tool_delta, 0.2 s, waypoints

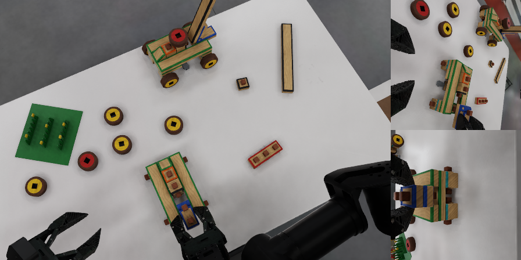R -20 903 90, -30 71 63, -90 0 -43, 31. L -237 891 64, 57 57 59, 71 0 -70, 44. Camera 1004, 0 95 31, 100 0 0

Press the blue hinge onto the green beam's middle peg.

R511500507501500500469 L500500500499500501501
